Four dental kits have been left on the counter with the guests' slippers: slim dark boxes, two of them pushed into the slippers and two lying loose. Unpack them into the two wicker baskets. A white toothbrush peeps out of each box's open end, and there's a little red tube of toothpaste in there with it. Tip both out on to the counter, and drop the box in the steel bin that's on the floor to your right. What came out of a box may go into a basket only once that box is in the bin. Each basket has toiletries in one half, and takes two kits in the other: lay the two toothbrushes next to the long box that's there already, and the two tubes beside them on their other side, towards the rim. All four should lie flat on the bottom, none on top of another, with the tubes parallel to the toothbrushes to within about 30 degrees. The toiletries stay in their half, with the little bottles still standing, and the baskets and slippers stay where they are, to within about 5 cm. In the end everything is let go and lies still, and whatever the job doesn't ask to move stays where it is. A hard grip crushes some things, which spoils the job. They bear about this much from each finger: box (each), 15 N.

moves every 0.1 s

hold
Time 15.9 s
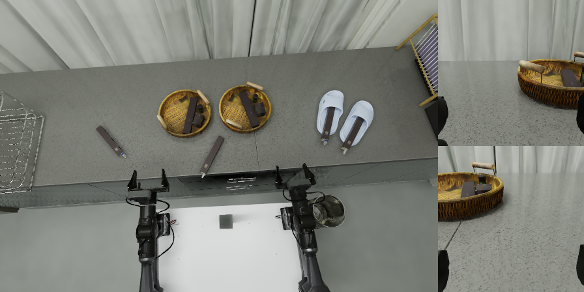C570 R562735314489513599599500511100 L421728308493498600600506507100

L499498501497499499500
L497496503494498499500
L495493505491497498500
L494484507489496497500
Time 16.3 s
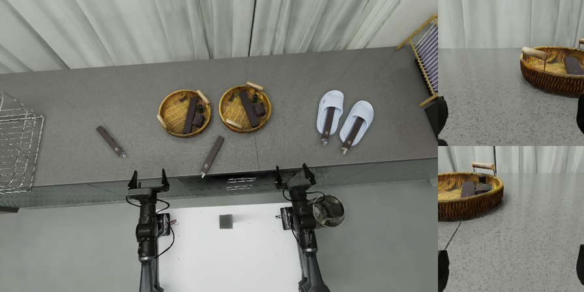C570 R562735314489513599599500511100 L420731309491507599599506509100

L492475510488495496500
L490472513486494494500
L487474517484493493500
L484475521482491492500
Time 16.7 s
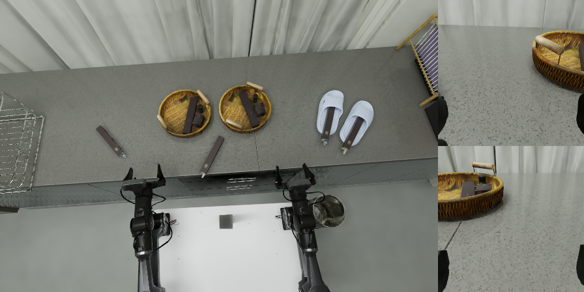C570 R562735314489513599599500511100 L416727312484527595599503515100

L481477524481490491500
L477480527480489490500
L473483529479487490500
L469487530479486490500
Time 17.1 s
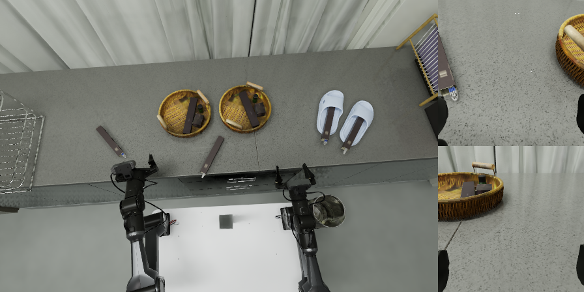C570 R562735314489513599599500511100 L409725319478552582596496528100

L466491531479485490500
L462496530479485491500
L461500528479485490500
L460504525479485491500
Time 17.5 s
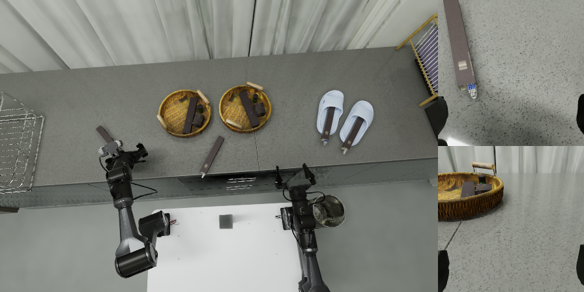C570 R562735314489513599599500511100 L397728328474575561589494545100

L460506521481485491500
L461508517482485492500
L463508513484485492500
L467508509485487493500
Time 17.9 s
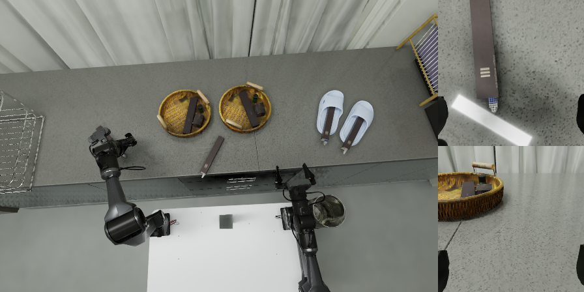C570 R562735314489513599599500511100 L384735334475589539580496560100

L472506505487488495500
L477502502489490496500
L482498499492492497500
L489492497495494498500
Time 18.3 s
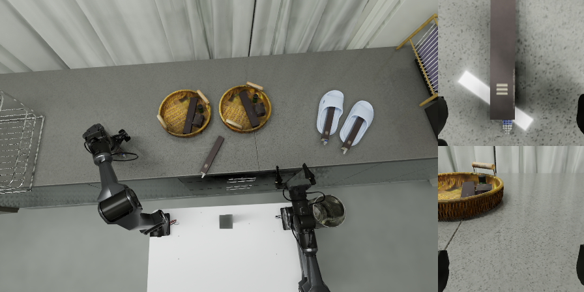C570 R562735314489513599599500511100 L377741337478594526574499567100

L495487495498497500500
L499484494
L500483494
L500483494
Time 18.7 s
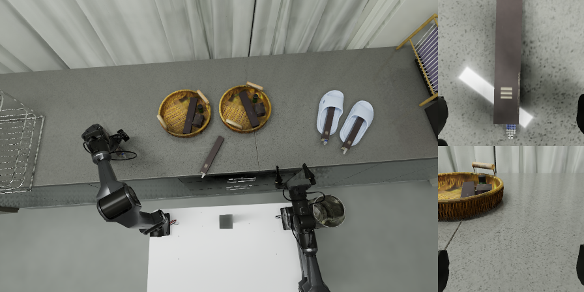C570 R562735314489513599599500511100 L375742337478594524573499569100

L500483494
L500484495
L501488496
L501492498
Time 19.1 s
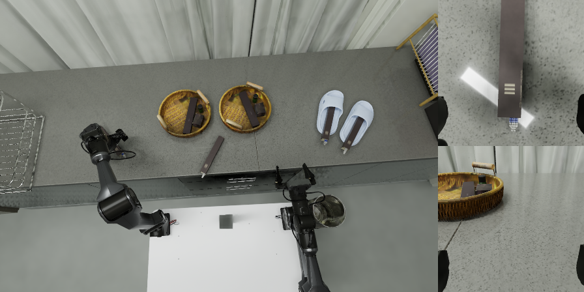C570 R562735314489513599599500511100 L375738335477594524572500569100

L500497499
hold
hold
hold
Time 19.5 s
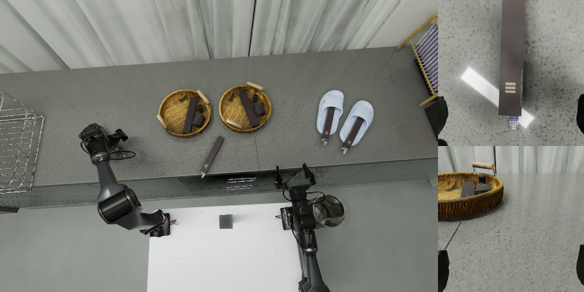C570 R562735314489513599599500511100 L375737335477594524572500569100

L496511505500500500460
L492521509500500500460
L490528512500500500460
L490532512499500500479
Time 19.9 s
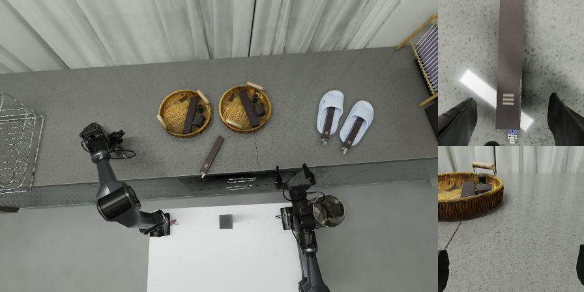C570 R562735314489513599599500511100 L373741338476594525572500569050

L491530509499499500492
L494523506
L496519504
L497518503
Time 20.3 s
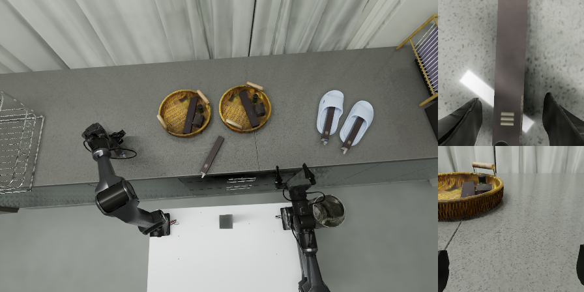C570 R562735314489513599599500511100 L371747340476594525572500570046

L497517503
L497517502
L497516502
L498515502
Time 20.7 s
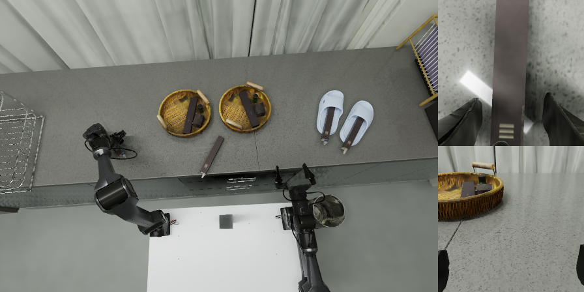C570 R562735314489513599599500511100 L370750341476594525572500570046

L498515501
L499513500
L499510500
L500508499
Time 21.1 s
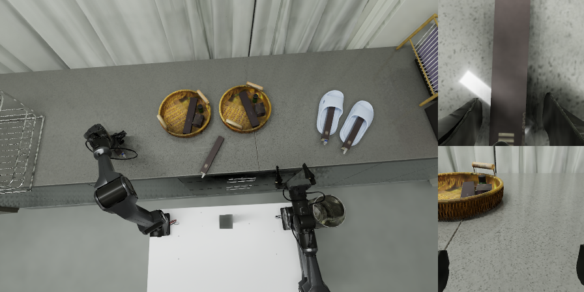C570 R562735314489513599599500511100 L370752342476594524572500570046

L500506499
L500506499
L500506499
L501505499
L501504499
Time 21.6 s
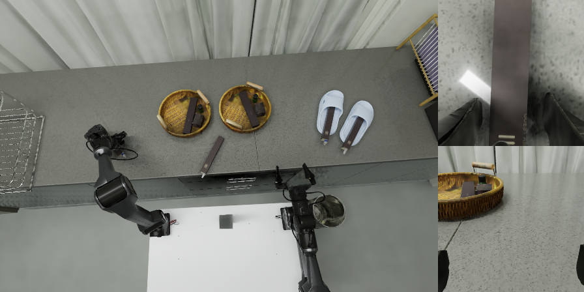C570 R562735314489513599599500511100 L370754341476594524572500570046

hold
hold
hold
hold
L500500500500500500495
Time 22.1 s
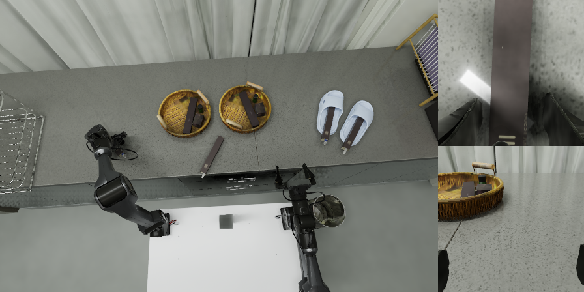C570 R562735314489513599599500511100 L370754341476594524572500570045

L500500500500500500495
L500500500500500499495
L500500500500500500495
L500500500500501500495
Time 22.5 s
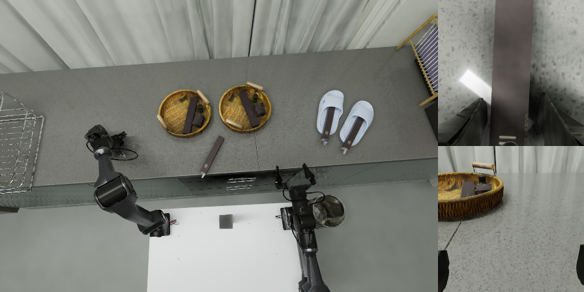C570 R562735314489513599599500511100 L370754341476594524571500570037

L500499500500501500495
L500499500500501500495
L500499500500500500495
L500499500500500500495
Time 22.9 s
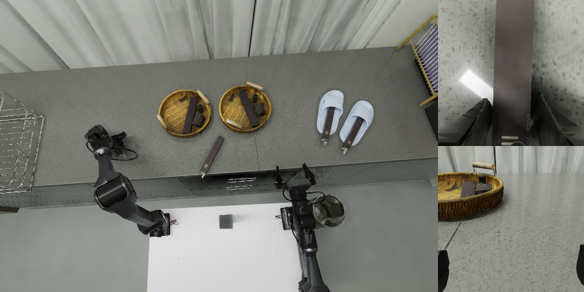C570 R562735314489513599599500511100 L370754341476594524572501570031

L501499501500500500495
L501500500500500500495
L500499500500500500495
L500500500500500500495
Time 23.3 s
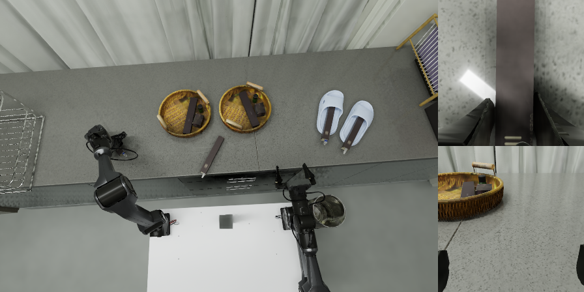C570 R562735314489513599599500511100 L370754341476594524572501570027

L500500500500500500495
L503484503501501500508
L506468506501503500500
L514467517502507501500
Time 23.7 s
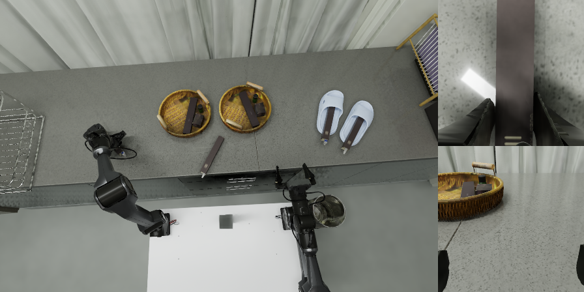C570 R562735314489513599599500511100 L370750342476594523572501569027

L523473528504511502500
L523484525504509501500
L525491528504510501500
L526494531504511501500
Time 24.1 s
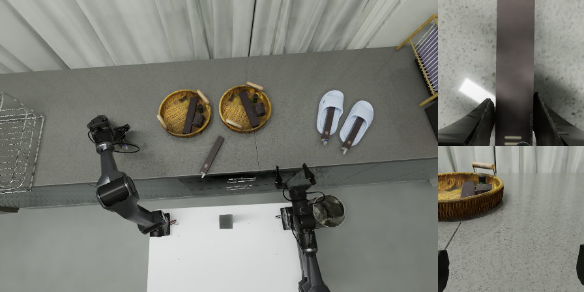C570 R562735314489513599599500511100 L376746350477593529579501561027

L522496527503510501500
L523496530504511502500
L525494534505512502500
L521494530505510502500
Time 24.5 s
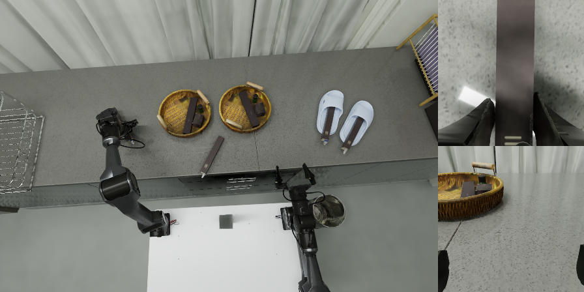C570 R562735314489513599599500511100 L383746358480593532586501551027

L516494524509507504500
L512496518513505505500
L508494513519503507500
L505489508522502509500
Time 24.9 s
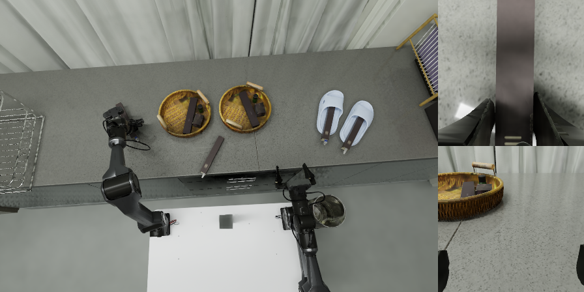C570 R562735314489513599599500511100 L386748362477588542589501546027

L502483507525501511500
L502481508526501511500
L502482510522501509500
L502483511518502506500
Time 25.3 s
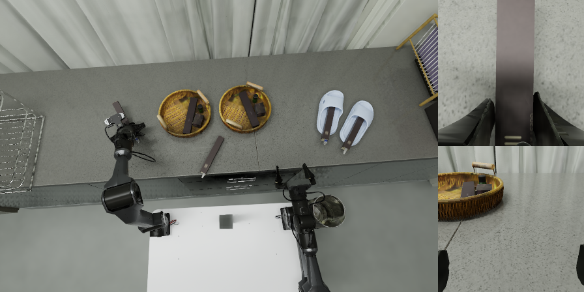C570 R562735314489513599599500511100 L385747362467574558588502548027

L502484512512502504500
L502486512509502503500
L500484520506502501500
L498483528505503501500
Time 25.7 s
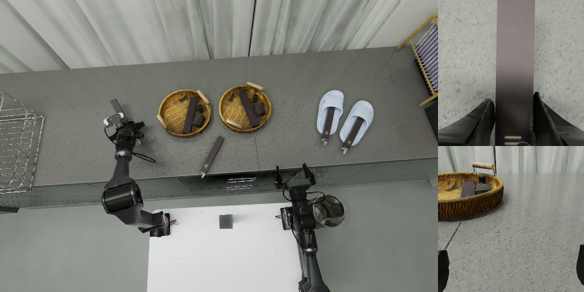C570 R562735314489513599599500511100 L384745365465570563588501548027

L497482539504503501500
L497483545502502500500
L498486535
L503486536
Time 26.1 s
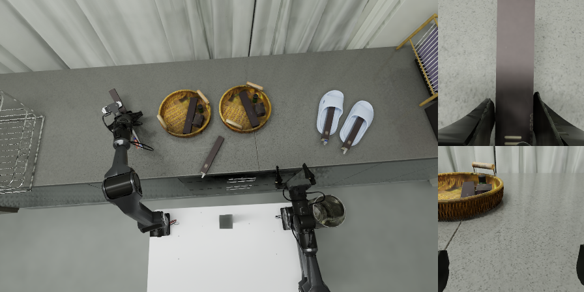C570 R562735314489513599599500511100 L382743375466571562588502547027

L506486541502501499500
L506485535503501500500
L504484537504502500500
L501482541504502500500
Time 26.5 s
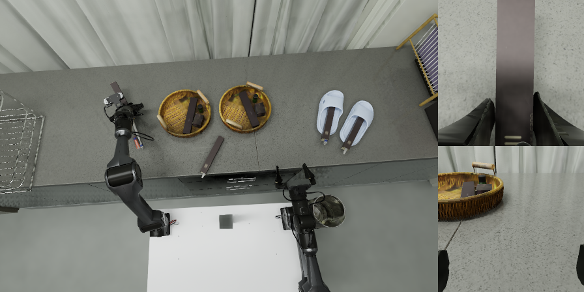C570 R562735314489513599599500511100 L381744386466572560588501547027

L500481535505502501500
L498479535505502501500
L494477538506502502500
L495476532506502502500
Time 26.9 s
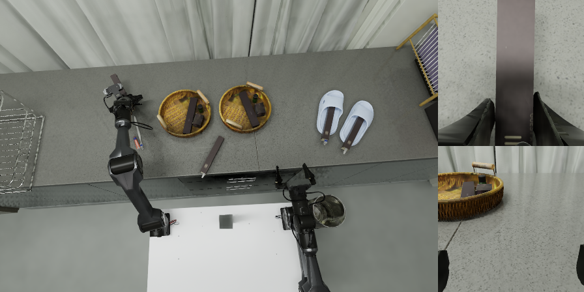C570 R562735314489513599599500511100 L379744397467573560588501547027

L492464533508502502500
L488452536509501502500
L487437535511501503500
L488430528511501504500
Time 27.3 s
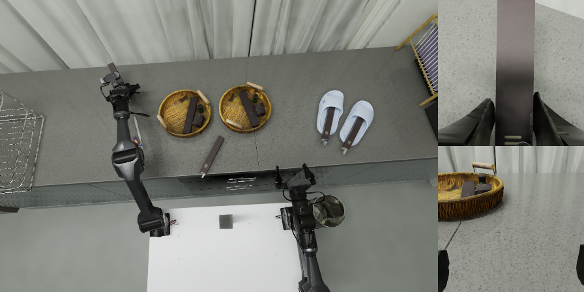C570 R562735314489513599599500511100 L376738408467571563589501546027

L493442516509501504500
L497456507508501503500
L500467502507501502500
L501470502508501502500
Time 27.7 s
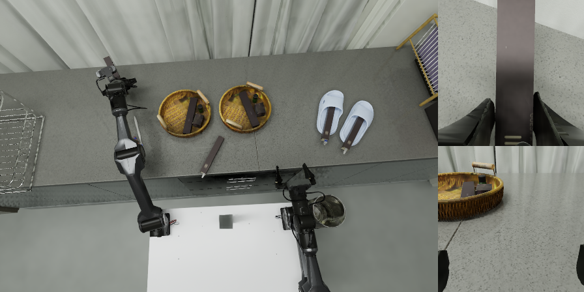C570 R562735314489513599599500511100 L374733411467570563589501546027

L500468502508501502500
L500467503508500502500
L500468502508500502500
L500473501507500501500
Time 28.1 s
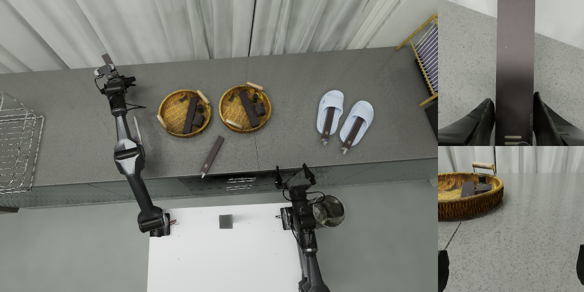C570 R562735314489513599599500511100 L374728411466567566589500546027

L500484501504500501500
L500495501
L500503501
L500504501
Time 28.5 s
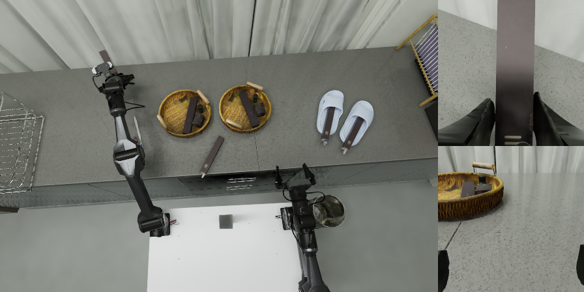C570 R562735314489513599599500511100 L374724411465565568589500545027

L500503501
L500503500
L500503500
L499503500
L499503500
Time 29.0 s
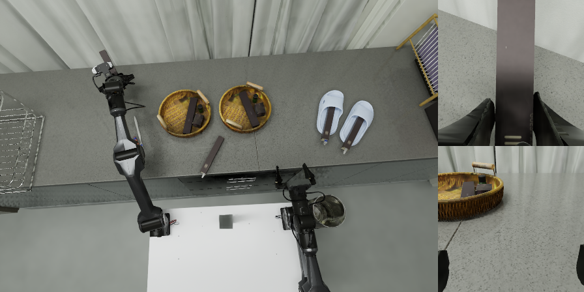C570 R562735314489513599599500511100 L374725412465565568589500545027

L500502500
L500501499
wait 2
R500499500
R501497501498501500500
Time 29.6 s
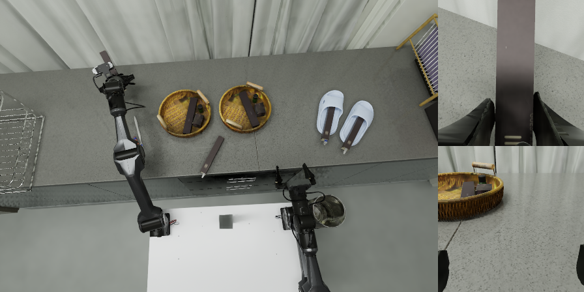C570 R562735314489513599599500511100 L374726412466565567589500546027

R503494502495502499500
R505489504492504499500 L500498500
R508480506490505499500 L500497500
R510468510490506499500 L500497500
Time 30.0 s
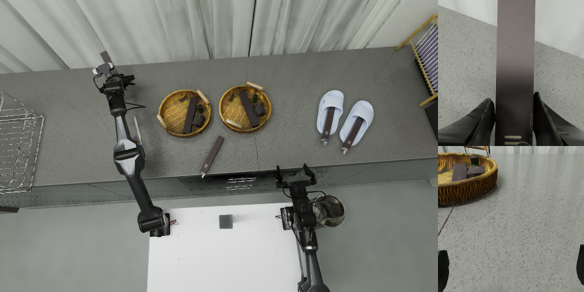C570 R563737315493526596600500508100 L374726411466566567589500546027

R512464513488507499500 L500497500
R514464517486508499500 L500498500
R517465521484509499500
R521466525482510500500
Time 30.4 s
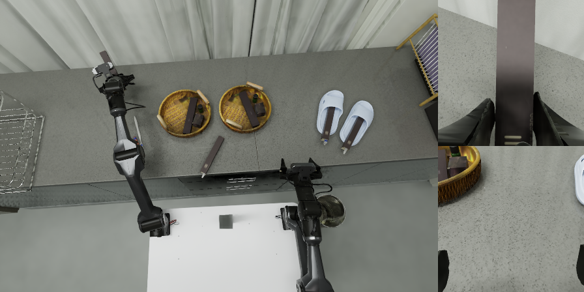C570 R567730320501545589600499500100 L374725411465565567589500546027

R524469528481510501500
R527472531481510501500
R529476533480510502500
R531480535480510503500
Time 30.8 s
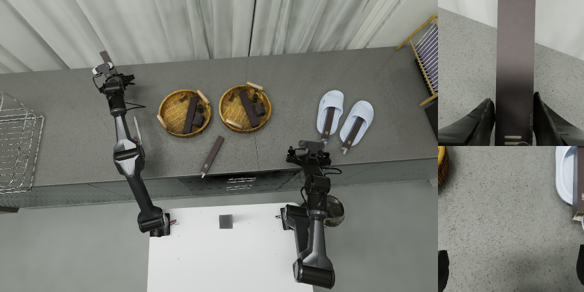C570 R576725330509566574599498489100 L374726411465565567589500546027

R536485534480511503500
R539490532480511504500
R541496529480511505500
R541497525482510505500
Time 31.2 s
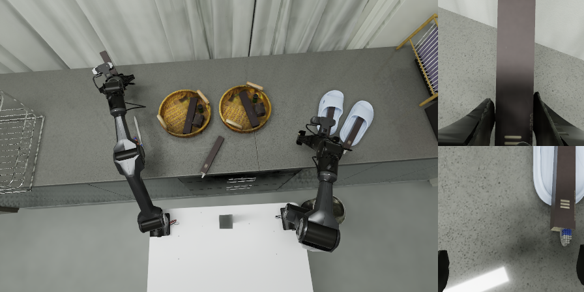C570 R587728342513584553597499477100 L374726411465565567589500546027

R540499521484509505500
R538501516485508504500
R534500511487507504500
R530499507488506503500
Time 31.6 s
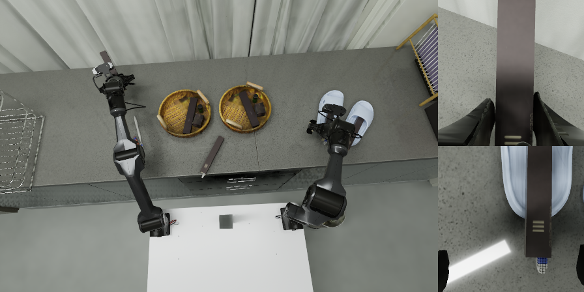C570 R599735350511593535595500468100 L374726411465565567589500546027

R524495503491505503500
R518491499493503502500
R511486496496502501500
R505481494
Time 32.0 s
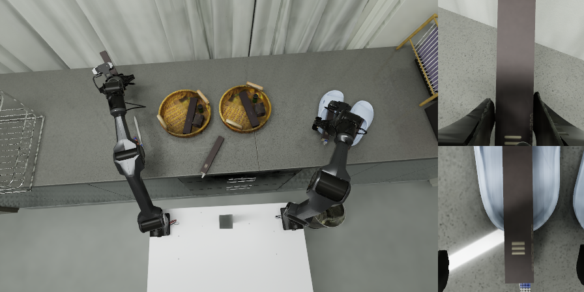C570 R605739353509596526593500464100 L374726411465565567589500546027

R501478493
R499477492
R499476492
R499477492
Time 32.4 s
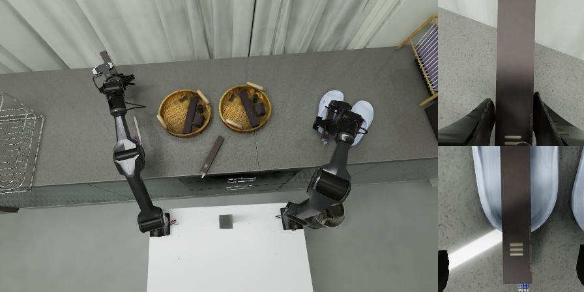C570 R606738352509596525593500464100 L374726411465565567589500546027

R499479492
R499485494
R499493496
R500498498
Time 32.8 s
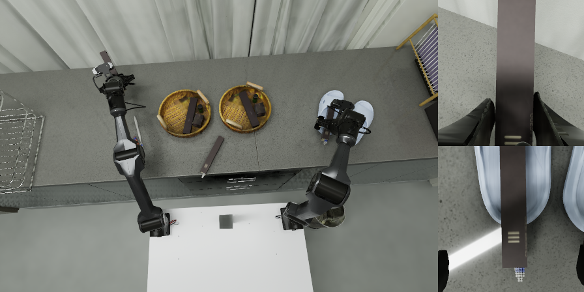C570 R606733351510596526594500465100 L374726411465565567589500546027

hold
hold
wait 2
R503509506499500500460
R505518511498500501460
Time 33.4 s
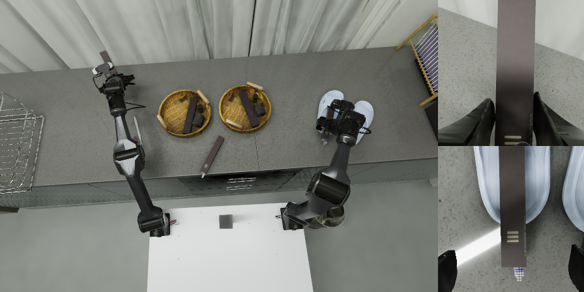C570 R606734351510596525594500465078 L374726411465565567589500546027

R507524515498500501460
R507525517499500501479
R506521516500499500491
R504514512
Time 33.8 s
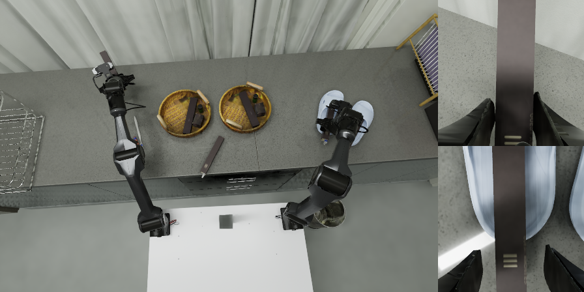C570 R608742354509597522593500464047 L374726411465565567589500546027

R503511510
R502510509
R501511508
R500511508
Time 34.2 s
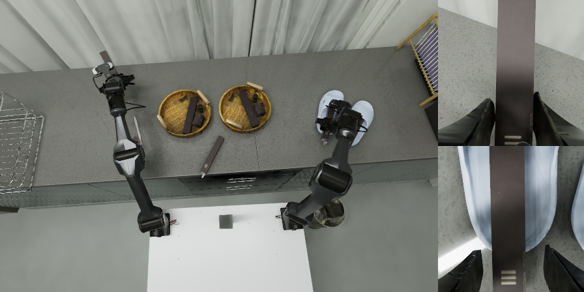C570 R609744356509597523594499465047 L374726411465565567589500546027

R500511507
R499512506
R499511506
R498508505
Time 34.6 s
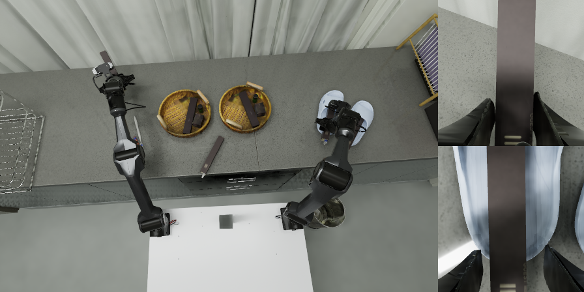C570 R610747357509597523594499465047 L374726411465565567589500546027

R498506504
R498504503
R498504503
R498503502
R497503502
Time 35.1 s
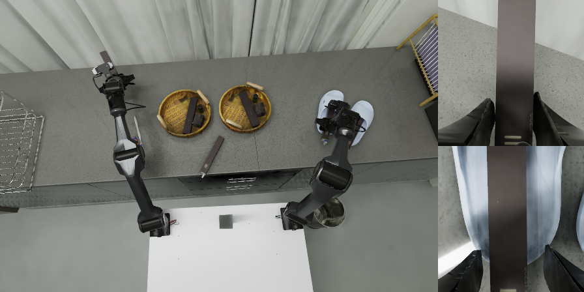C570 R609747358509597523594499465047 L374726411465565567589500546027

R498503502
R498502502
hold
hold
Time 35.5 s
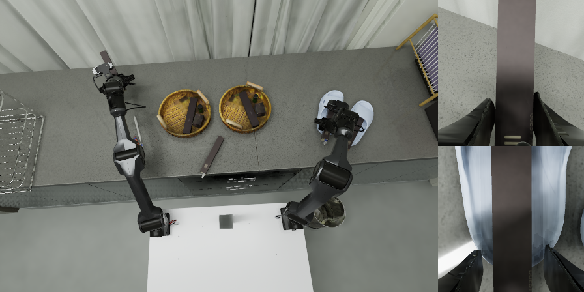C570 R609748358509597523594499466047 L374726411465565567589500546027

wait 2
R500500500500501500495
R500500500500501500495
R500500500500500500495
R500500500500500500495
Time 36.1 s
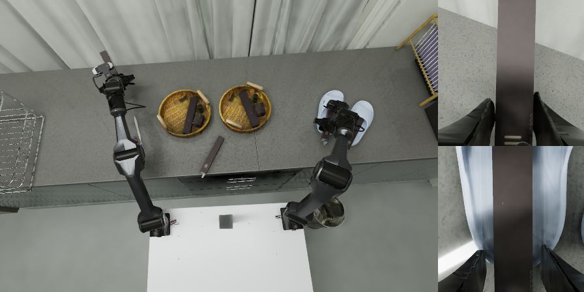C570 R609748358509597523594499465041 L374726411465565567589500546027

R501500500500500500495
R501500500500500500495
R501500500500500500495
R500500500500500500495
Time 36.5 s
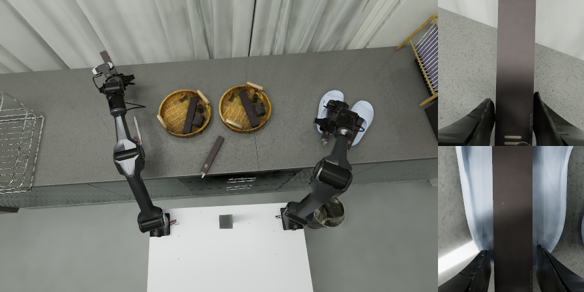C570 R609748358509597523594499465034 L374726411465565567589500546027

R500499500500500500495
R500499500500500500495
R500500500500500500495
R500499500500500500495
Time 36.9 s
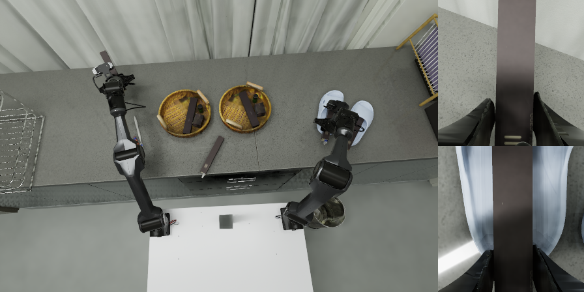C570 R609748358509597523594499465028 L374726411465565567589500546027

R500499500500500500495
R500499500500500500495
R500500500500500500495
R497498491500500500508
